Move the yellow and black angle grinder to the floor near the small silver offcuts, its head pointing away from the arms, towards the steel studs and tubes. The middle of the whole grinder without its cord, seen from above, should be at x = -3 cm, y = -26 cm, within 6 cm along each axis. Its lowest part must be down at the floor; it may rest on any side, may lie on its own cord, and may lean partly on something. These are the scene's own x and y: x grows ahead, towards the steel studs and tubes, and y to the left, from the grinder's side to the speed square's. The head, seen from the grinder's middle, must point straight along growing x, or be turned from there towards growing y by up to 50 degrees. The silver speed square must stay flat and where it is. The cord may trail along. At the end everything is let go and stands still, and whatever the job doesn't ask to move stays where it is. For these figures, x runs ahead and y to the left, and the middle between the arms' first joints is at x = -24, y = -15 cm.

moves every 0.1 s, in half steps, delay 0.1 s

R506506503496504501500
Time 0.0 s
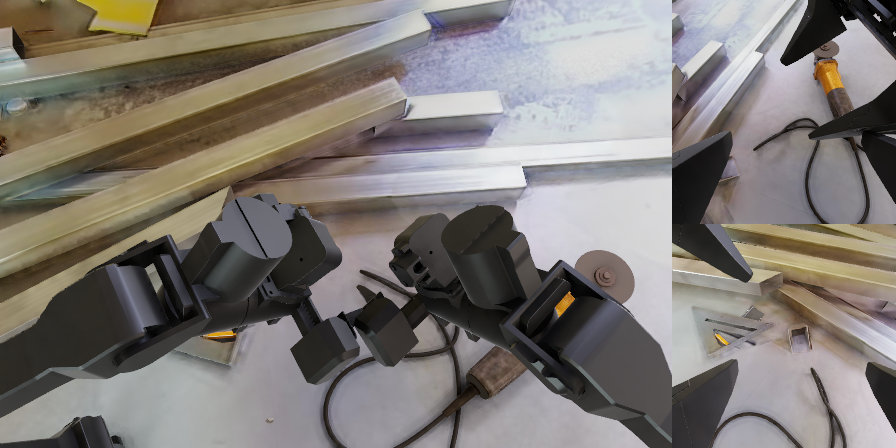C565 R517650309450567554573499569086 L505644303569562537547499412087

R522518513488514500500
R546538524476532499500
R571556533464548499500
R593570530454562500500
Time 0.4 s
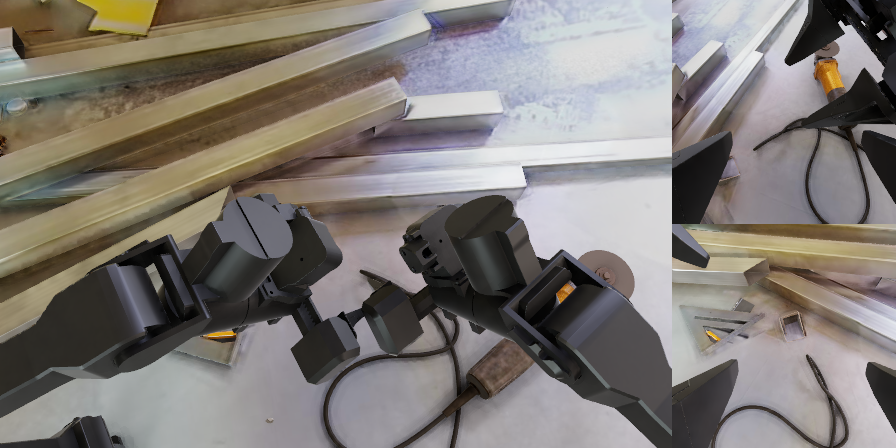C565 R523655312457574552582506557086 L505645303569562537548499412087

R610576526450572501500
R619576515448582503500
R625574502446588503500
R625568486446592503500
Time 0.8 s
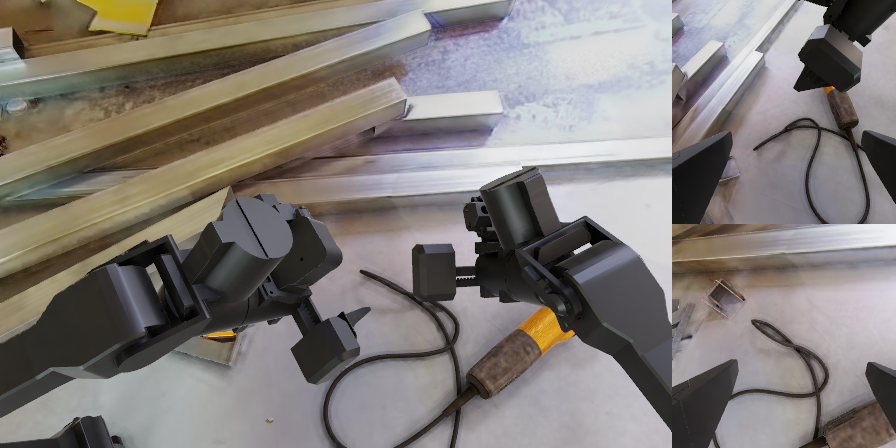C565 R545670316482590539598518504086 L505645303569562537548499412087

R617560473450592503500
R604550464454586500500
R588538460460578499500
R570526463468566500500
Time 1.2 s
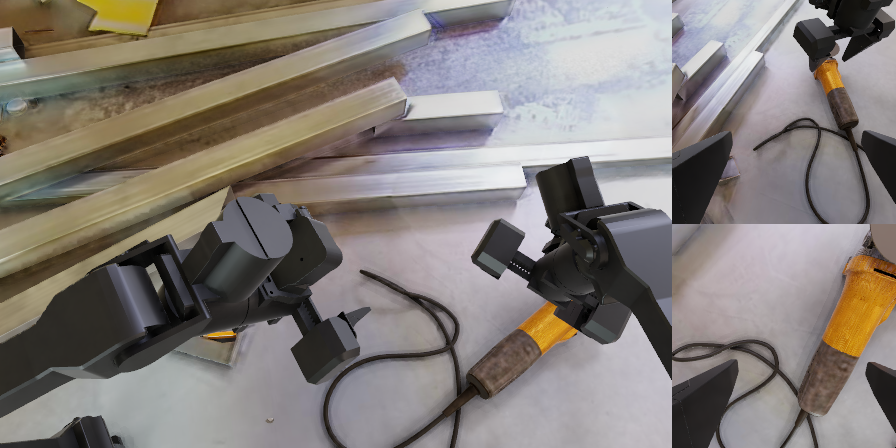C565 R567681310498599512580509441086 L505645303569562537548499412087

R550516469476550501500
R530510480486530500500
R511504492494510499500
hold
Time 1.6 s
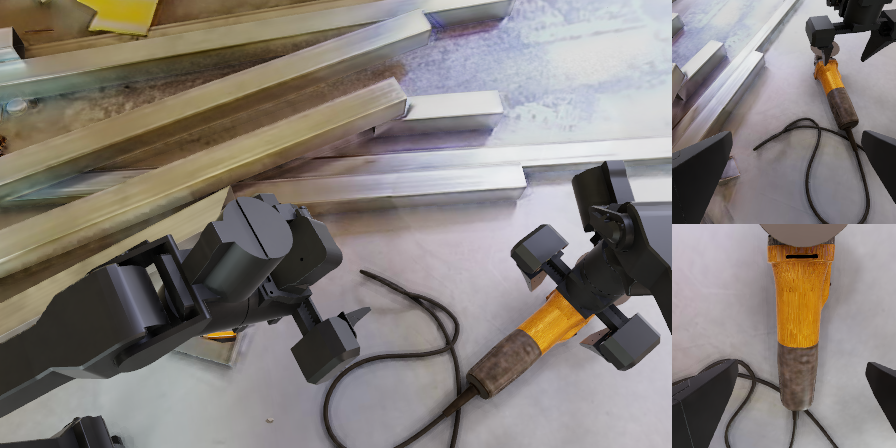C565 R576684304500600498559498420086 L505645303569562537548499412087

hold
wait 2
R508520501
R516542502
R518564500500498500500
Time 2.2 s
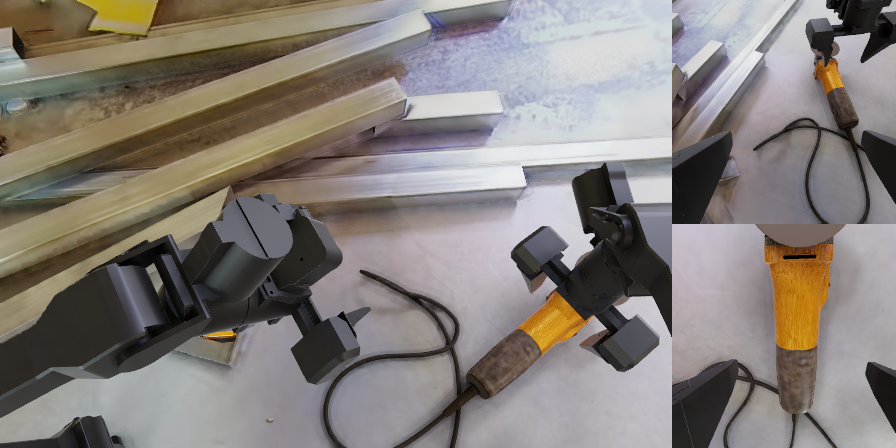C565 R577687304500600497559498419086 L505645303569562537548499412087

R514574500
R508574499
R502566500
R500552500
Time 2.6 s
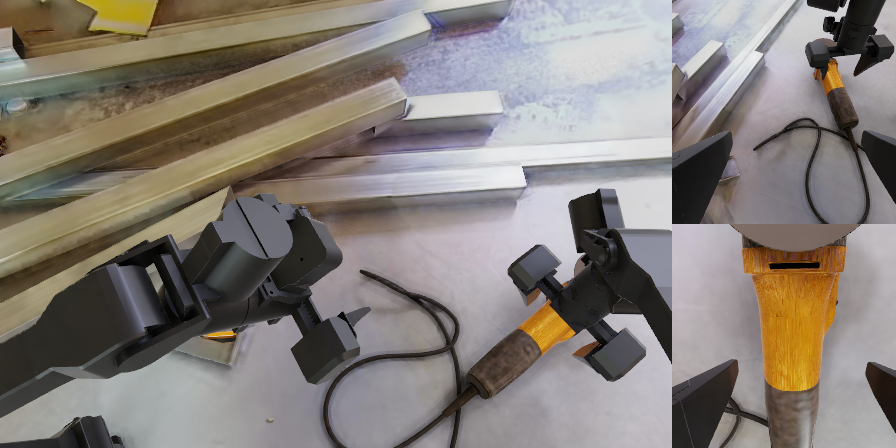C565 R580701304499600498560498420086 L505645303569562537548499412087

R500544500
R500534500
R500526498
R500516500
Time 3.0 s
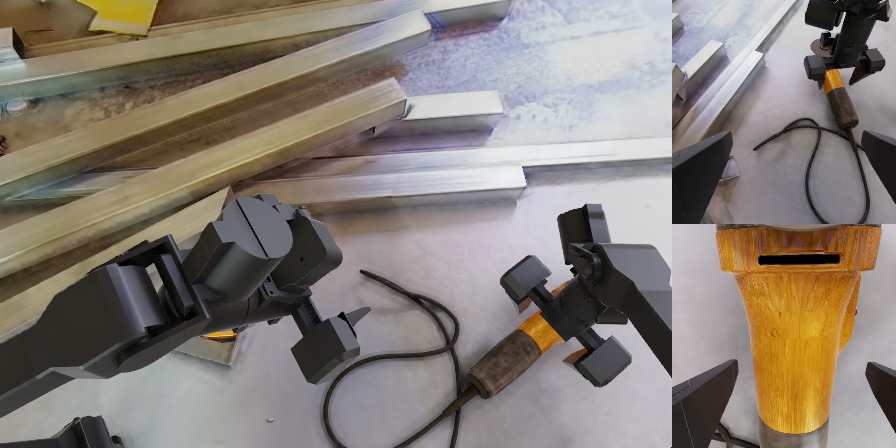C565 R579709304499600498560498420086 L505645303569562537548499412087

R500512500
R500506500500500500460
R500504498500500500460
R502502500500500500460
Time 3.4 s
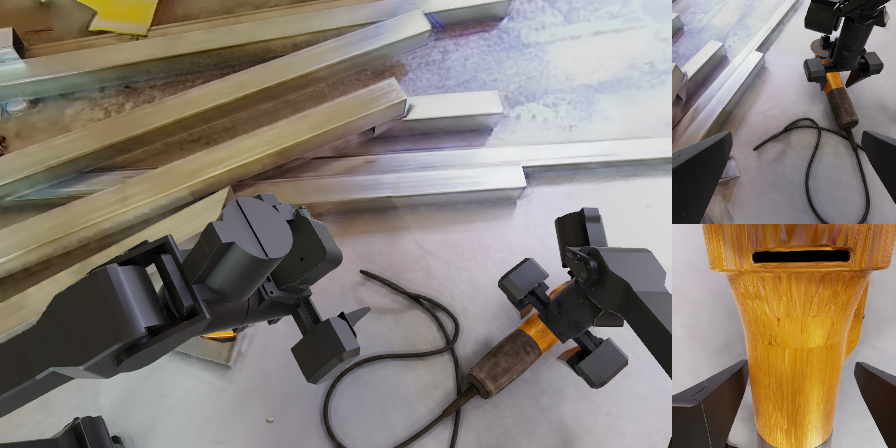C565 R579711304499600499560499420061 L505645303569562537548499412087

R502502500500500500460
R503502496498500500460
R503502496498500498460
R503502496498500498460
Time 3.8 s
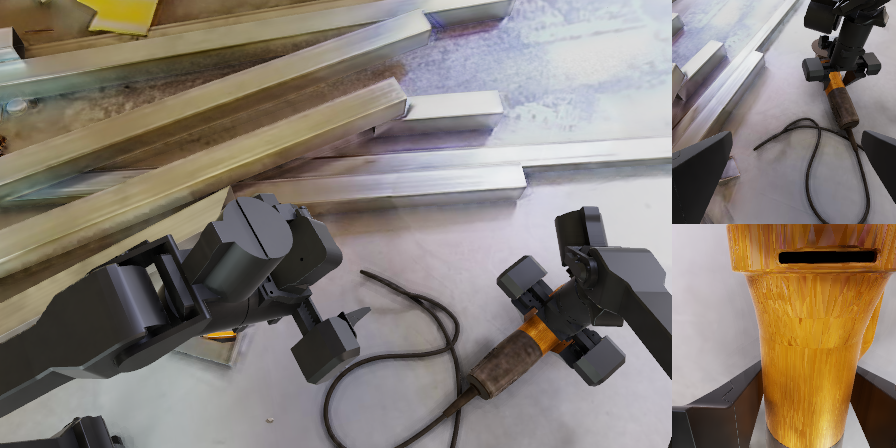C565 R579710305498600500560501420047 L505645303569562537548499412087

R503502496
R504502497
R504502497
R505502495
R503502496
R503502496
R503502496
R503502496
R503482496
R501462496
R488444498500490498490
R472436504504478499490
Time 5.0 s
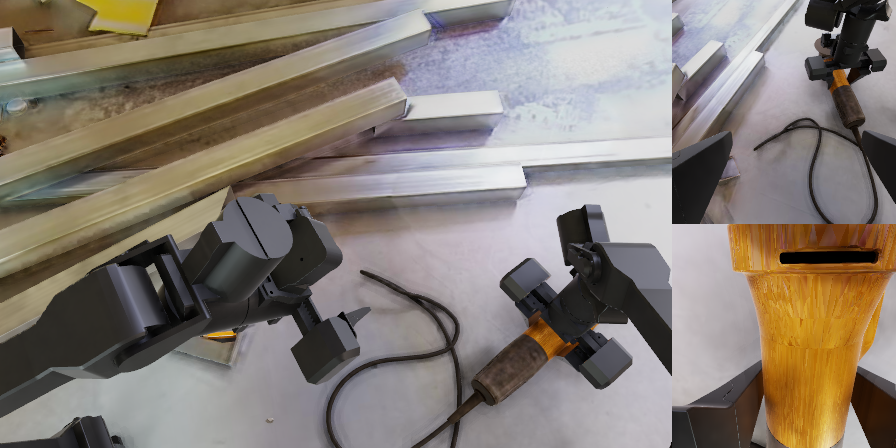C565 R579707303499600495561496421047 L505645303569562537548499412087

R456442504504464501490
R446452501502456502490
R432470501502448500490
R423486500502444500490
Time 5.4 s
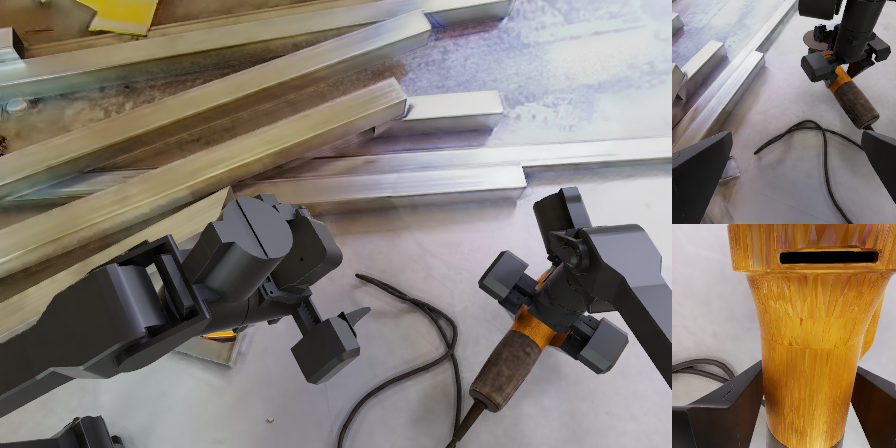C565 R570697303500600496579498439047 L505645303569562537548499412087

R417494499502438500490
R415494499502436502490
R415498499502436502490
R417502499502438502490
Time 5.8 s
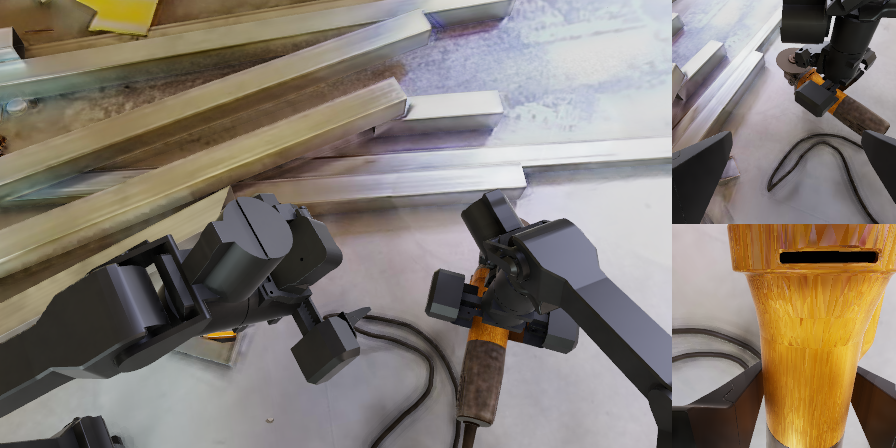C565 R554697302501600496597498478047 L505645303569562537548499412087

R423514500502444502490
R430524501502448502490
R446534501502458502490
R456538500502466502490
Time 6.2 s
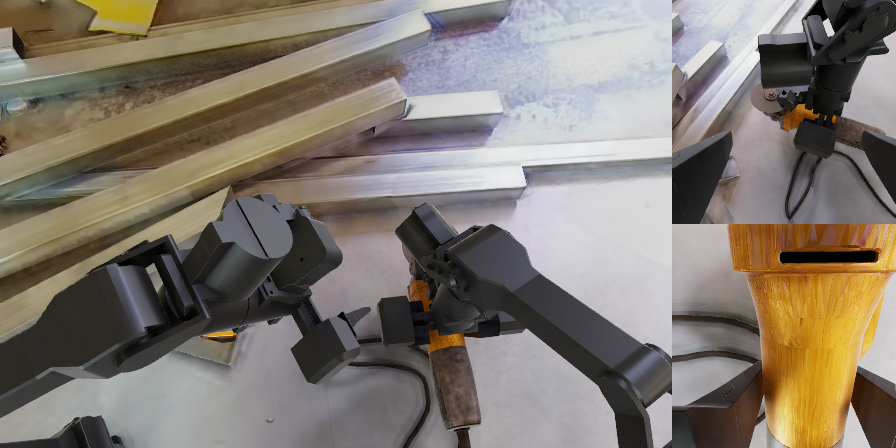C565 R539702302502600496599499516047 L505645303569562537548499412087

R474534501502480502490
R486528502502492500490
R495512505
R497500504
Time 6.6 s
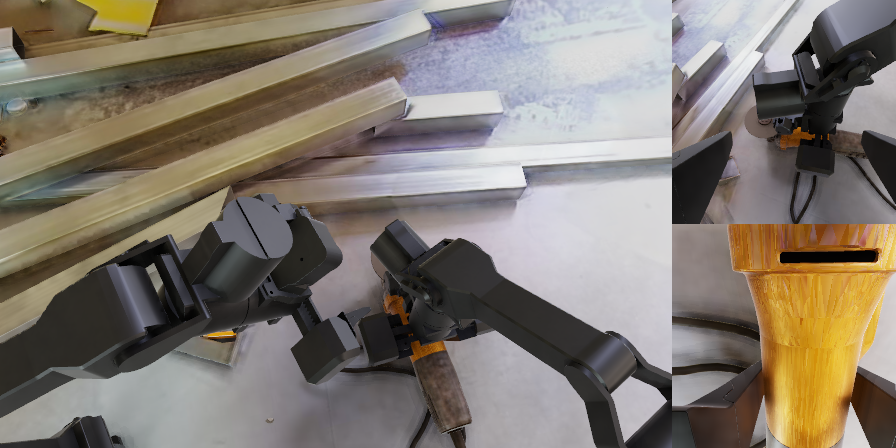C565 R535709301502600496596499528047 L505645303569562537548499412087

R497494504
R499494504
R499492504
R499494504
R498494502
R498496502
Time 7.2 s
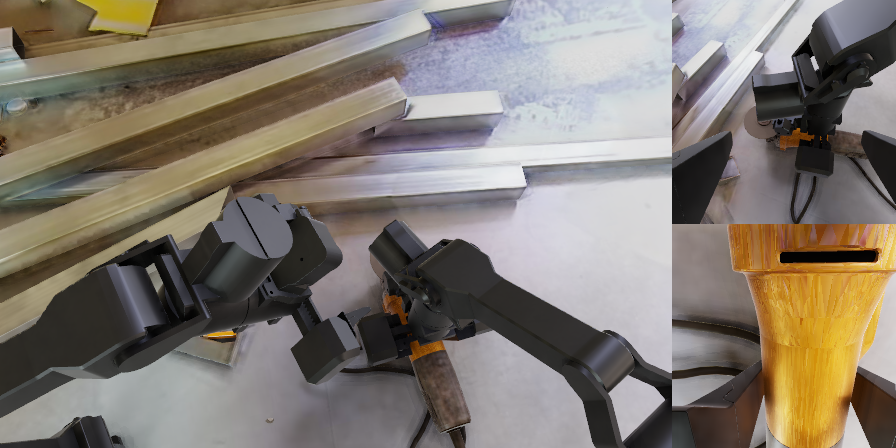C565 R534709301502600496596499529047 L505645303569562537548499412087

hold
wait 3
R500504500
R500508500
R500508500
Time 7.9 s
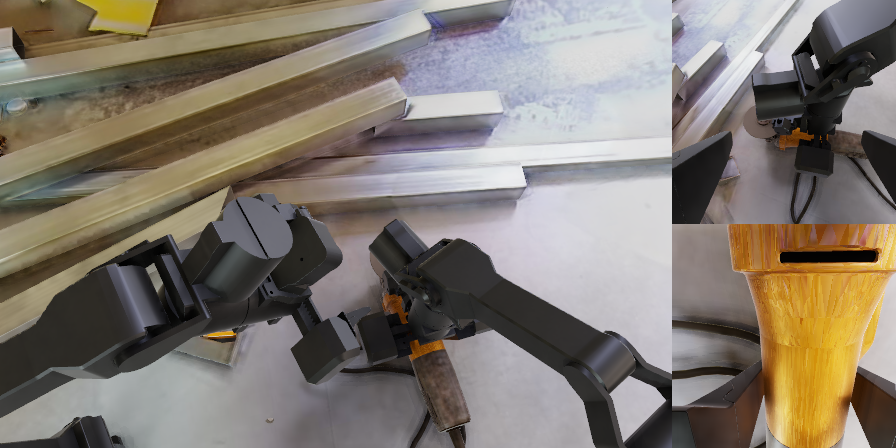C565 R534709302501600497596499529047 L505645303569562537548499412087

R500508498
R500508500
R500508500
R502510498
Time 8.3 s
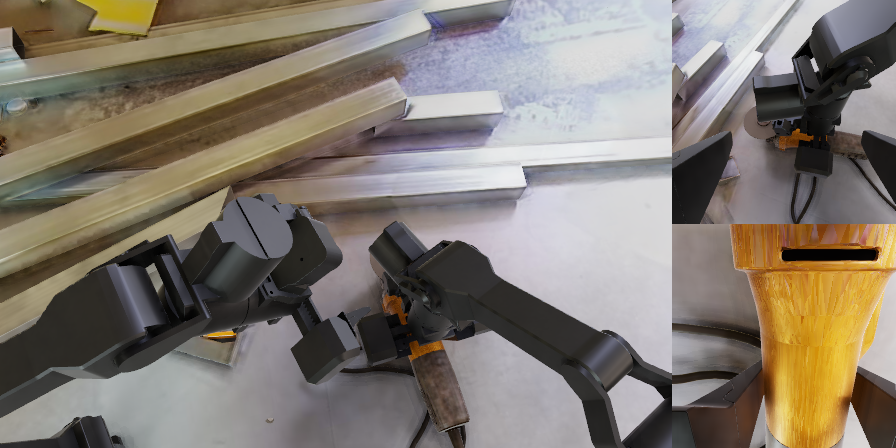C565 R534710302501600497596499528047 L505645303569562537548499412087

R502512498
R502512498
R502514498
R502516498
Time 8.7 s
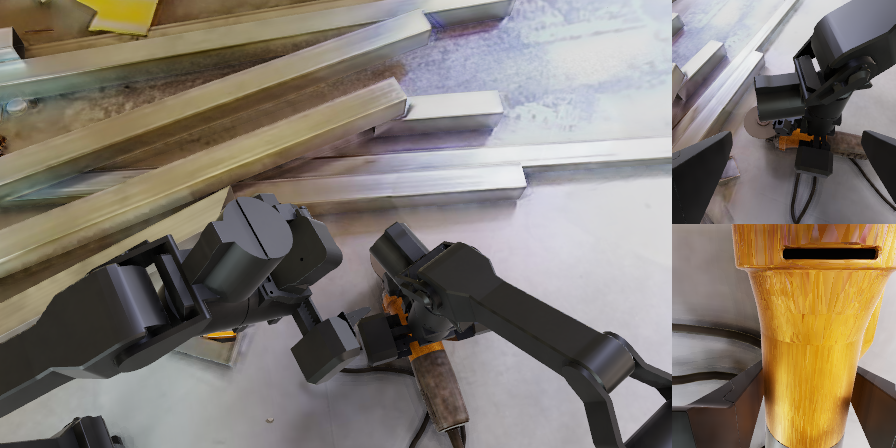C565 R534710302501600498596500528047 L505645303569562537548499412087

R500500500500500500490
R500500500
R500504500
R500504500
R500506500
R500506500500500500540
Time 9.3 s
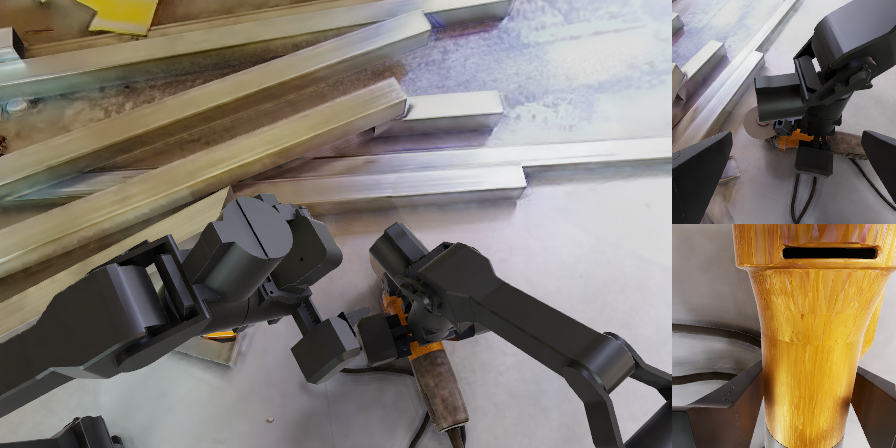C565 R534710302501600498596500529047 L506645303569562537548499412087

R500506500500500500540
R500506500500500500537
R501506496498500498516
R501506496
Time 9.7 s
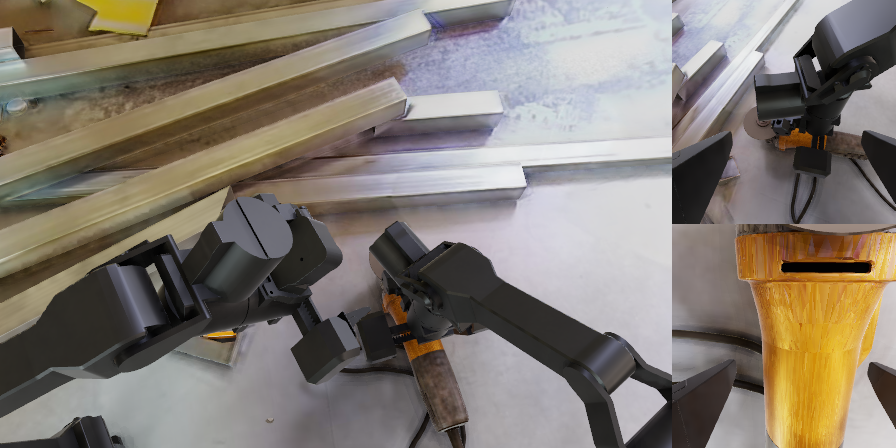C565 R534710303500600500596500529088 L506645303569562537548499412087

R502504498
hold
hold
R500478500
R500456500
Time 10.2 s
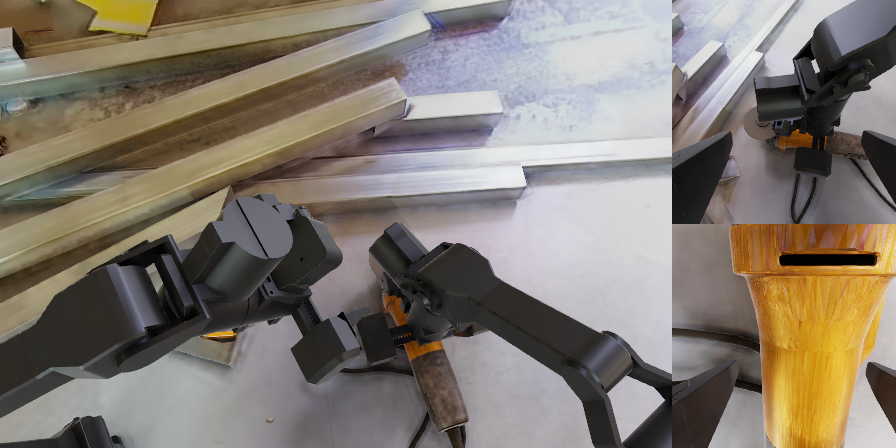C565 R534710303501600499596500529086 L506645303569562537548499412087

R498424500
R500404500
R506402497
R513414492
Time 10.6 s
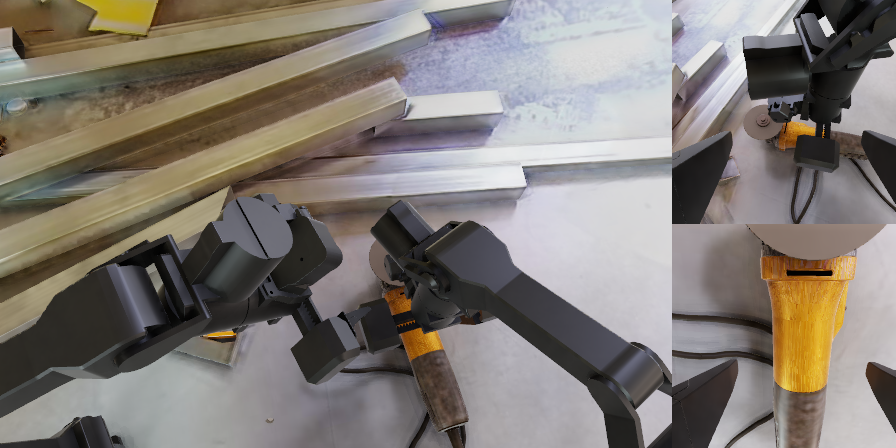C565 R534695303501600499596500529086 L506645303569562537548499412087

R513438494
R515458494
R507480495
R504492499
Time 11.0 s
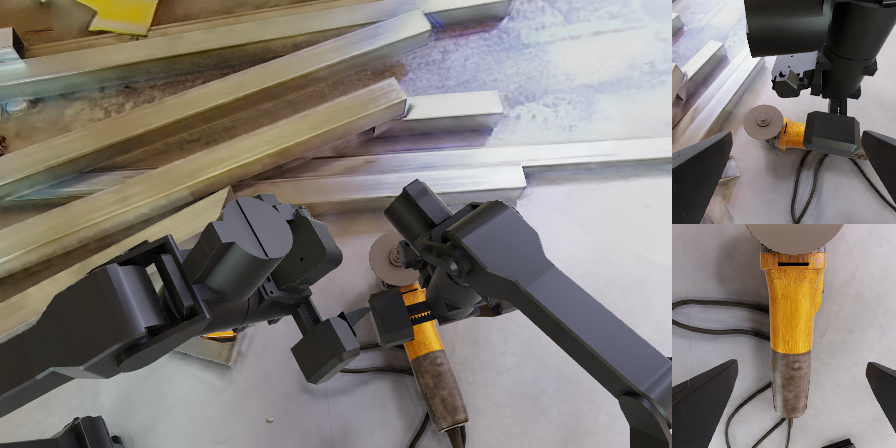C565 R536684302501600499596500528086 L506645303569562537548499412087

hold
hold
hold
hold
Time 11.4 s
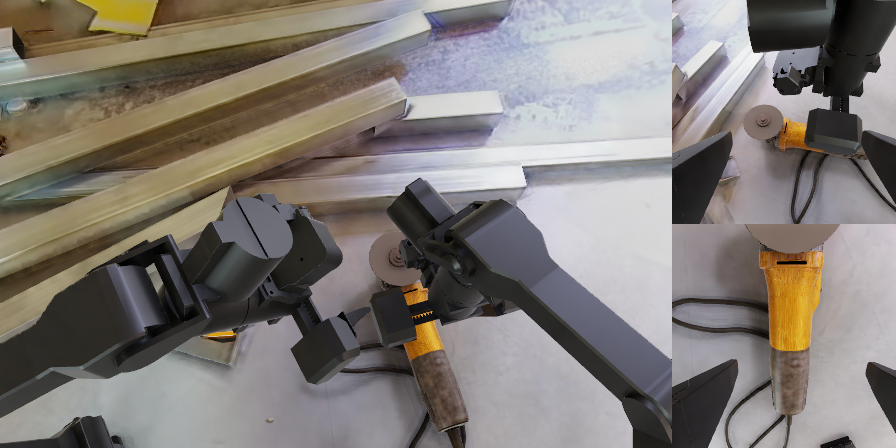C565 R536683302501600499596500528086 L506645303569562537548499412087

hold
hold
hold
hold
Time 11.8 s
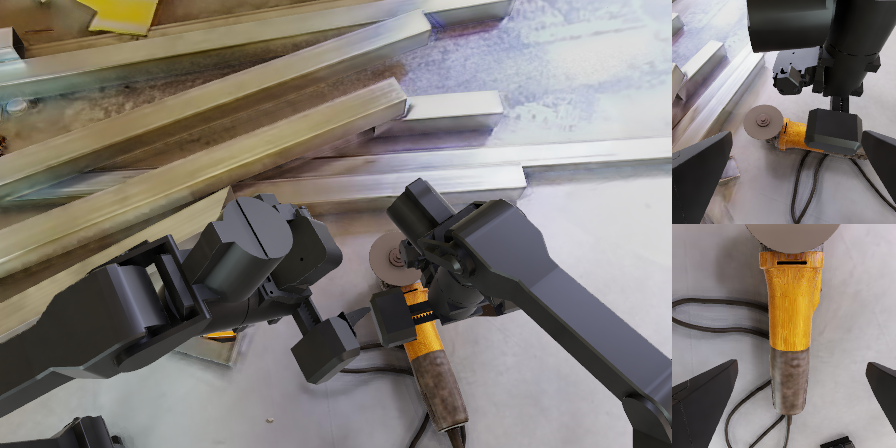C565 R536683302501600499596500528086 L506645303569562537548499412087

hold
hold
hold
hold
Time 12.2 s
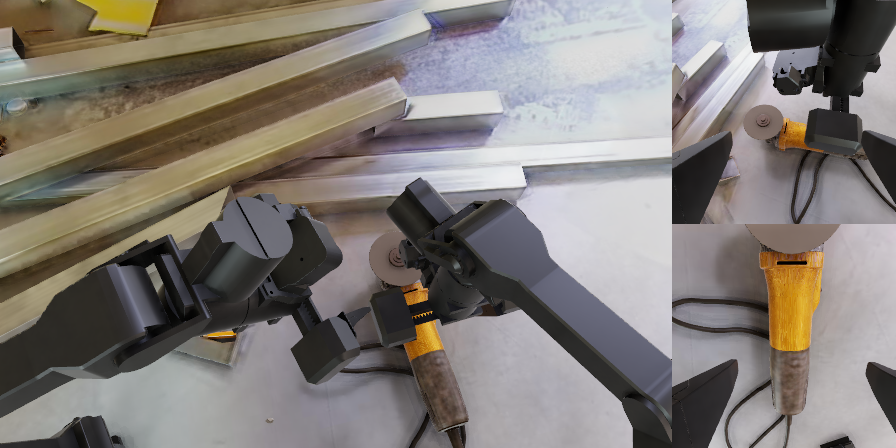C565 R536683302501600499596500528086 L506645303569562537548499412087

done
